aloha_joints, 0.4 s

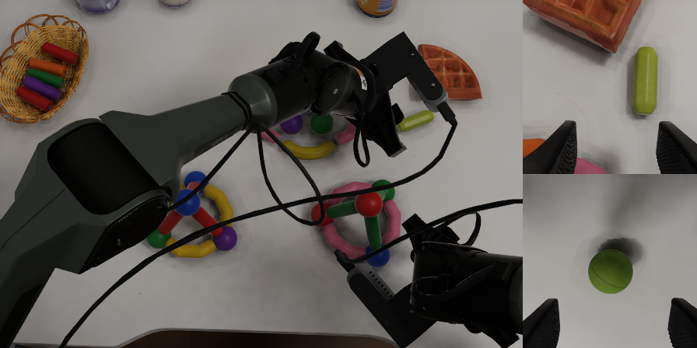R joints 57 88 -28 -30 52 -44, 146 -224 75, 20 -35 -92, 81 59 -5, 61. L joints -48 138 -105 -15 27 27, 383 -148 63, 29 -50 -82, -89 -46 -4, 44. Camera -2 4 805, 36 1 -93, 2 -100 -1
[-0.838, 2.416, -1.841, -0.266, 0.473, 0.469, 0.44, 1.000, 1.533, -0.496, -0.516, 0.900, -0.770, 0.61]

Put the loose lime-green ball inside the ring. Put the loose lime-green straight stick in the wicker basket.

[-0.865, 2.435, -1.885, -0.307, 0.481, 0.534, 0.45, 1.000, 1.533, -0.496, -0.516, 0.900, -0.770, 0.62]
